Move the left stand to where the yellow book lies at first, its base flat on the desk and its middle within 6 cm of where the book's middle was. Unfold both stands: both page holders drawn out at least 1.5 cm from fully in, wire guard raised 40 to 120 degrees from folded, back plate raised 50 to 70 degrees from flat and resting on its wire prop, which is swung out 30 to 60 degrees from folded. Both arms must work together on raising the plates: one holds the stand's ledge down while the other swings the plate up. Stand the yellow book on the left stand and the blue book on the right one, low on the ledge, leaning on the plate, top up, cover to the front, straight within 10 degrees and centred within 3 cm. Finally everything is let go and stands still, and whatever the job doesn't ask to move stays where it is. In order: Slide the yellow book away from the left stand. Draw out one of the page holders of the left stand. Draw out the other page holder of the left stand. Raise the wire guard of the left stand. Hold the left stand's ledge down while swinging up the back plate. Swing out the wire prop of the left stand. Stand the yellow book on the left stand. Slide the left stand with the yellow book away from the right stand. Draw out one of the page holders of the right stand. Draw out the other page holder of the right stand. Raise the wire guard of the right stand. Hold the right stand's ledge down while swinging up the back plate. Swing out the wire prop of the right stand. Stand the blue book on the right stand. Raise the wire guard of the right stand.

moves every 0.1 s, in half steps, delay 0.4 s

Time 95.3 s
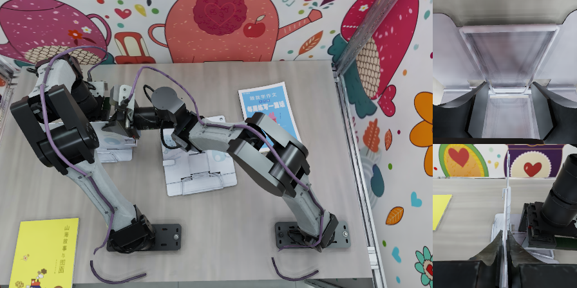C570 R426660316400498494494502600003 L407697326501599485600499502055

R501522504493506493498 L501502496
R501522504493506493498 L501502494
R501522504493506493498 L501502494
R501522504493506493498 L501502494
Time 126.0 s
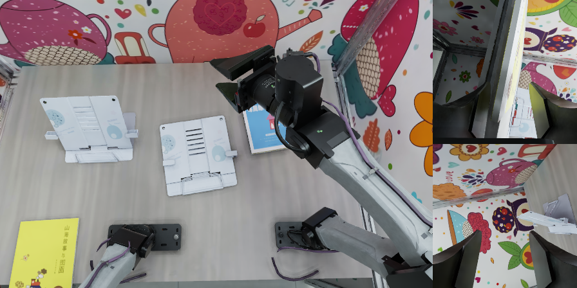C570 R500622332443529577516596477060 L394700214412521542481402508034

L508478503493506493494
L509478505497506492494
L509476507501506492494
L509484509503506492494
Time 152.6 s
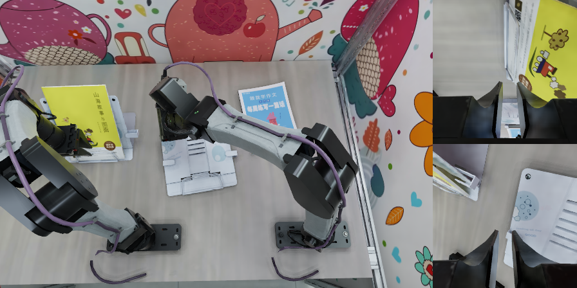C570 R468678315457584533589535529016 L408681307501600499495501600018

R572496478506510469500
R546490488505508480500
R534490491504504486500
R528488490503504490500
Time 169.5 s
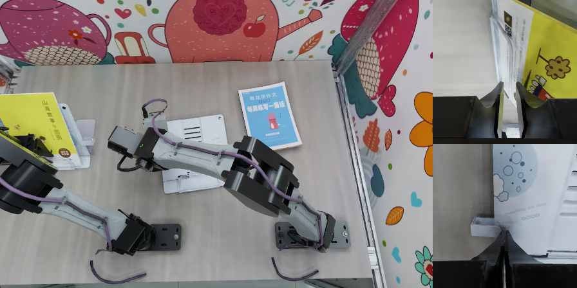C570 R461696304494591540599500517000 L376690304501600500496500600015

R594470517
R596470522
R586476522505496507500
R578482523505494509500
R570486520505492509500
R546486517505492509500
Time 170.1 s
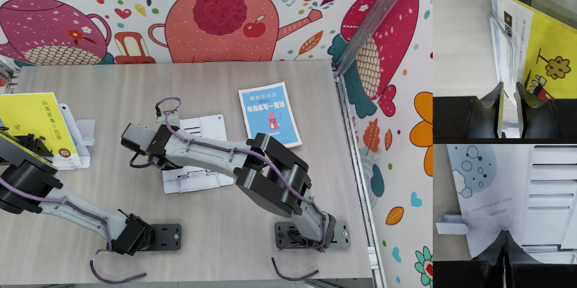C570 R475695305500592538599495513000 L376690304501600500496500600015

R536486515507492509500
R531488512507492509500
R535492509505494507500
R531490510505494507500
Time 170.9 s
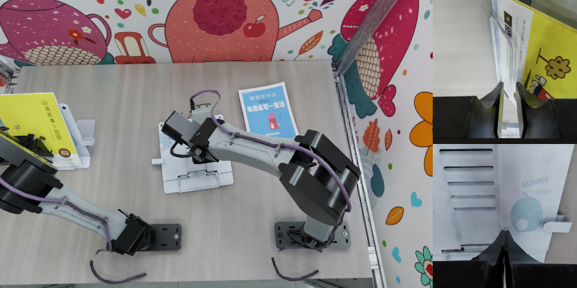C570 R494694309499592538599496513000 L376690304501600500496500600015

R519494507505496507500
R519494509505496507500
R513494506505496507500
R507492505505496507500
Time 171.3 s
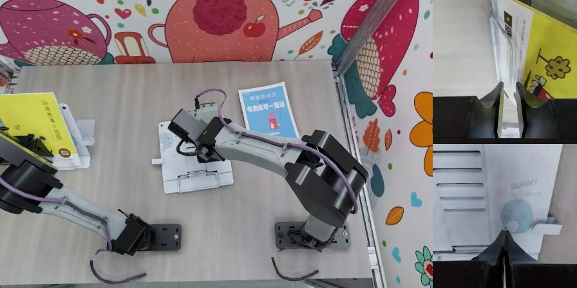C570 R496694309498592538599496514000 L376690304501600500496500600015

R501490504505496507500
R501490504505496507500
R503490505505496505500
R503490505505496505500
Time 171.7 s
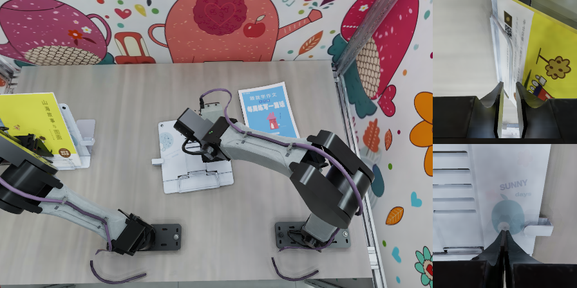C570 R498695310498593538599497514000 L376690304501600500496500600015

R501490504505496505500
R499494504
hold
hold
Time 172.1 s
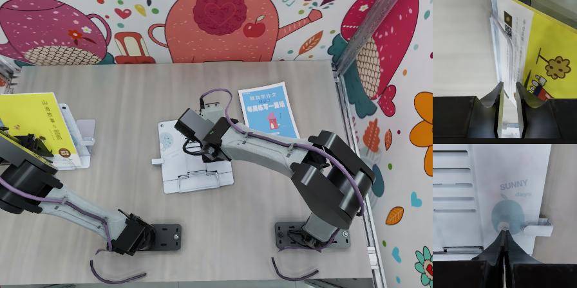C570 R499694310497592539599497515000 L376690304501600500496500600015

hold
hold
hold
hold
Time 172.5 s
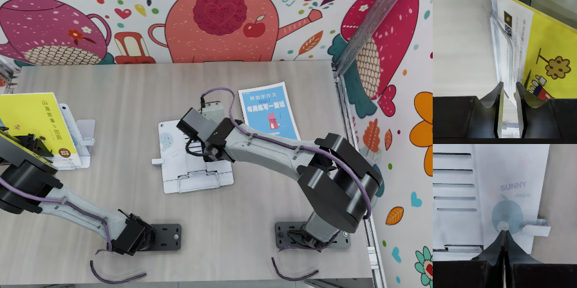C570 R499693310494591540599499516000 L376690304501600500496500600015

R506506499
R508512499500504500500
R512516500
R510514501
R511508506
R515500506
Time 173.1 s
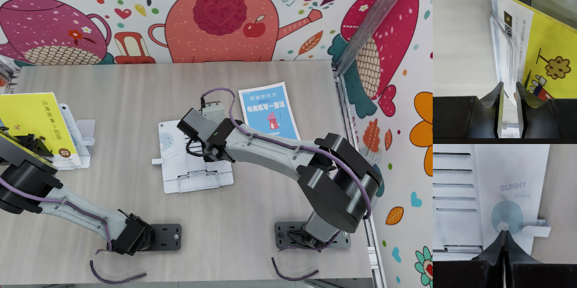C570 R499694310495592540599498516000 L376690304501600500496500600015

R519496507
R521496507
R520496505
R523498505
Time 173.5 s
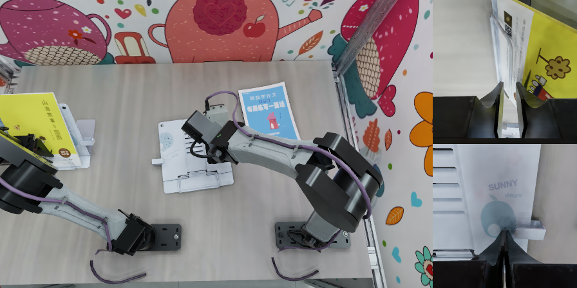C570 R502696310496592540599498514000 L376690304501600500496500600015

R523498505
R523498505
R523498505
R524500503
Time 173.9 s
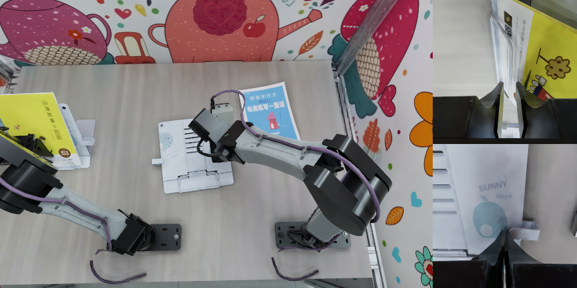C570 R505696311494591540599501514000 L376690304501600500496500600015

R520500505
R514498504
R512500502
R510500501
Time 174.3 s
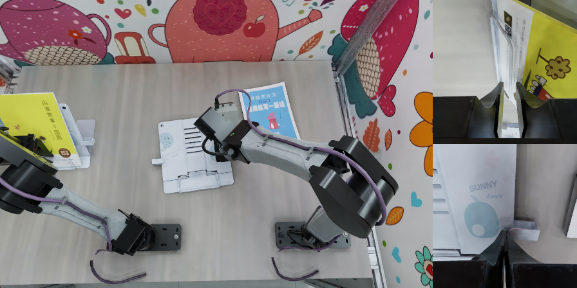C570 R507696311493592540599501514000 L376690304501600500496500600015

R512500502
R510500501
R510500501
R510500501
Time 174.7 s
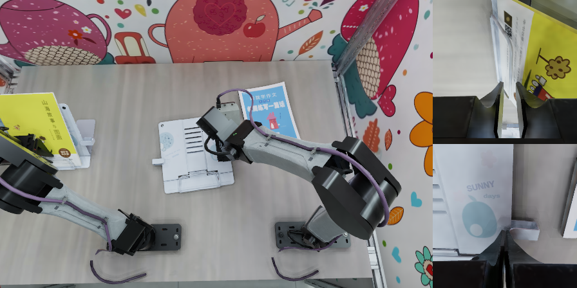C570 R508696311493591540599501515000 L376690304501600500496500600015

R510500501
R510500501
R508500499
R506500499
R506500501
R504500501
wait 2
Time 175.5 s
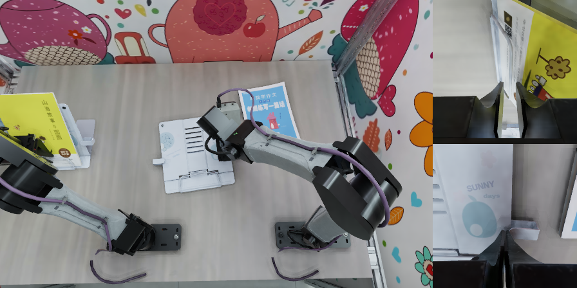C570 R508696312493591540599501515000 L376690304501600500496500600015

hold
hold
R492474497 L503470492
R482446495 L506440485
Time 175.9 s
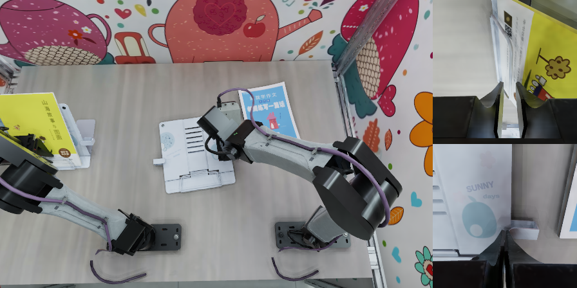C570 R508696312494591541599500514000 L376690304501600500496500600015

R502424502482502516500 L547424468500512502500
R519414511465504535500 L585414453501524504500
R537412509455500558500 L629420446501544504500
R538414501451494574500 L649434448502558502500
R522412489461484587500 L656462468500578500500
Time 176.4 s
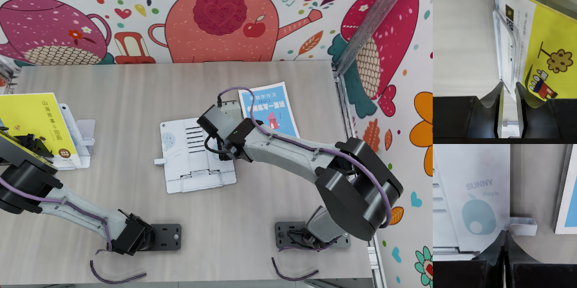C570 R509693312496592540599498514000 L377688303503600498496502600015

R506404489474478597500 L653480475500590500500
R499398492493478604500 L644490482500598500500
R501398496507478606500 L634492483502600502500
R497408492517480597500 L625496487502604502500
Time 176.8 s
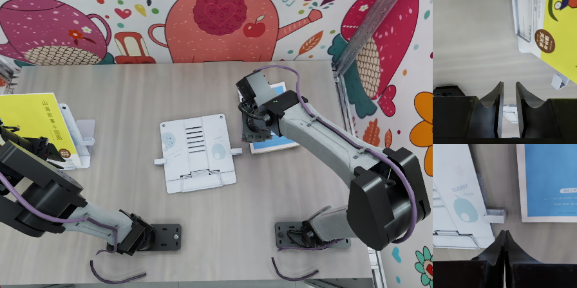C570 R525680318477594524597524500000 L399676295501600499520500598015

R493420491522480586500 L622502491502608500500
R487426492524482574500 L614508496502610500500
R488428498527484564500 L607510499502608500500
R483438504525486550500 L601510502502608500500
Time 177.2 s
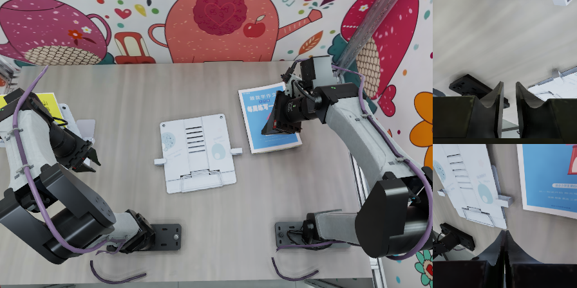C570 R534670319441577525579561497000 L423675295501600499567500575015

R475450505521486537500 L596510506504608501500
R471458504518486529500 L590514505504608501500
R475462507517488525500 L586516506506606499500
R477466507515488522500 L584524508505602497500
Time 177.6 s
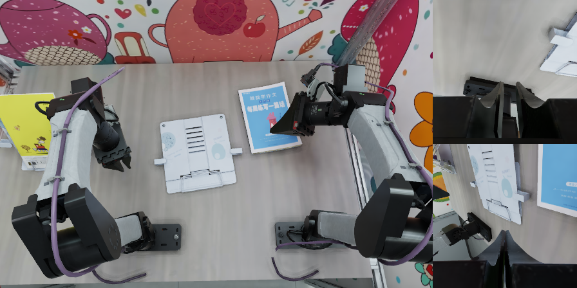C570 R537665318425560528563578501000 L443676295501600497597500524015

R479468507513490520500 L583530510503600494500
R481472505512492518500 L583538510499598492500
R483476504508494515500 L584542508497598490500
R488482500504494513500 L586540508496598487500
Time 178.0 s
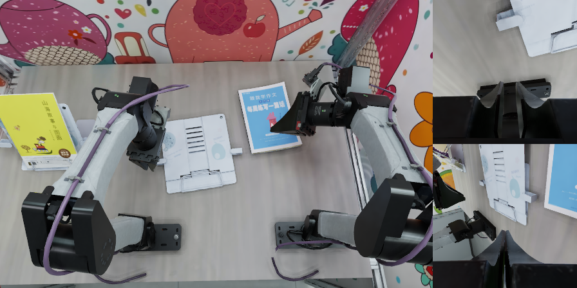C570 R536663318422555528559581505000 L458677295499600496595499468015

R490488499501496508500 L588538508496598485500
R494492497 L592536509496600483500
L595532513499600482500
L574520519503572482500
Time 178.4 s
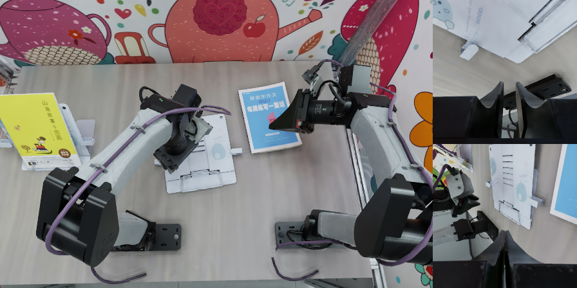C570 R534660319418549529554583511000 L471683294498600492567495426015

L548510519504542484500
L526502518504520486500
L520500517504510488500
L520498515503506490500
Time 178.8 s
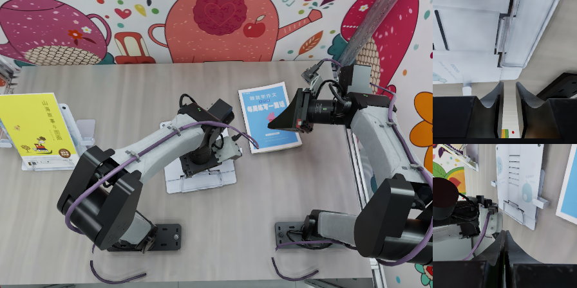C570 R534659319417547528552585512000 L483688293496599487524489404015

L520498515503504490500
L516500512503502492500
L509502505503502494500
L504502503
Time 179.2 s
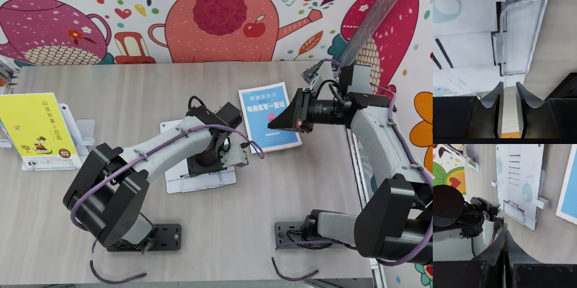C570 R534659319417547528552585512000 L484688294497599488517488402015

hold
hold
L496500497
L496500497
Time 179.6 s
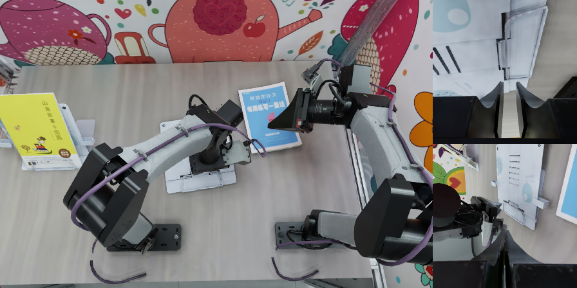C570 R534659319417547528552585512000 L486688295500599489515489402015

L496500497
L496500497
L496500497
L496500497
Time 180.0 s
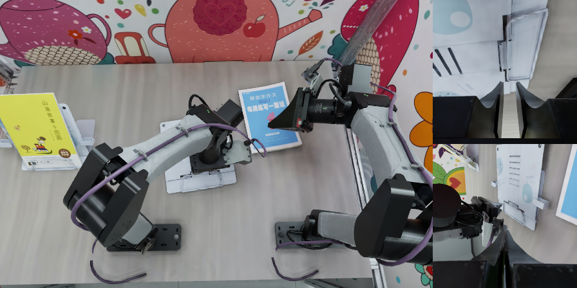C570 R534659319417547529552585512000 L487688296501599490515490402015

L496500497
R500502500500500500540 L498516498
R500502500500500500540 L500530498
R500502500500500500540 L500538500
R500502500500500500540 L502538502
R500502500500500500540 L504532503
R500502500500500500525 L504528503
R500502500500500500507 L502526502
L500526500
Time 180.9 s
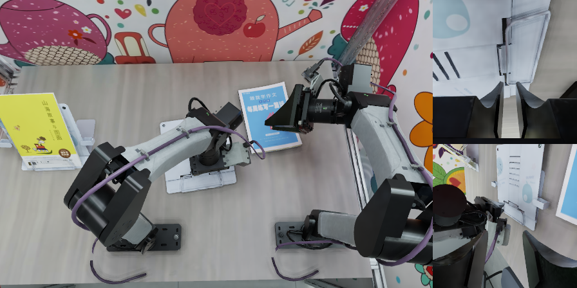C570 R534659319417547529552585512062 L486692295501599490515490402015

L498528498
L498528498
L498522498
L500516498
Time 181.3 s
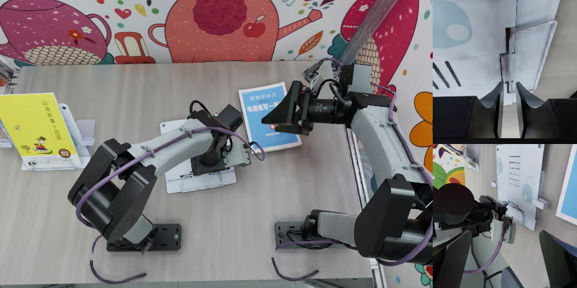C570 R534659319417547529552585512086 L487695296501600490515490402015

L500512498
L498510498
L497510495
L497510495
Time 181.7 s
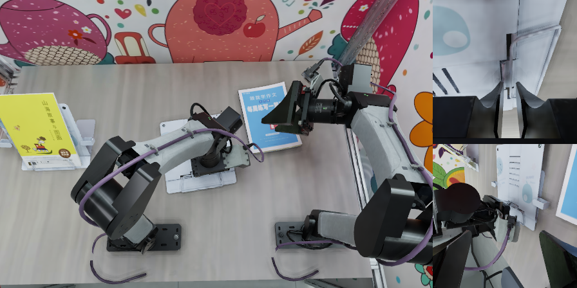C570 R534659319417547529552585512086 L487697296501600490515490402015

L497508495
L498506498
L498504498
L498504498
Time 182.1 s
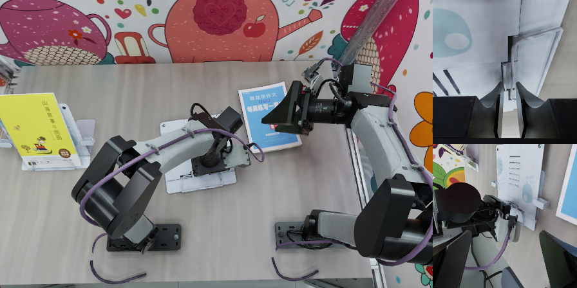C570 R534659319417547529552585512086 L487698296501600490515490402015

L498504498
L498504498
L498504498
L498504498
L498504498
L498504498
L498504498
L498504498498500502484
L498504498498500502484
L498504498498502502494
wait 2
